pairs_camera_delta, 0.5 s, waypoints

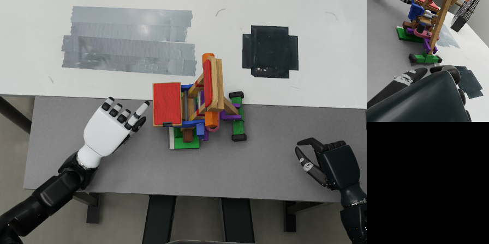R 254 54 1038, -79 -39 47, 32 -92 -23, 3, tips -13 83 194, -6 108 192, -15 81 136, -37 91 130, -58 103 126. L -88 -28 1040, 84 -44 32, 16 -37 -92, 70, tips 13 37 180, 25 154 188, 33 95 136, 54 101 128, 77 112 122. Camera 1140, 0 -26 -96

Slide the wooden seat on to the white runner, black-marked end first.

R: rotation rx=-0.1 ry=+0.0 rz=+0.0 grip=-1 thumb thumb_x=+0 thumb_y=+0 thumb_z=+0 | L: position x=+25 y=-13 z=+7 rotation rx=+0.1 ry=-1.4 rz=+0.1 grip=-39 thumb thumb_x=+4 thumb_y=+18 thumb_z=+11 index index_x=+2 index_y=-13 index_z=+0
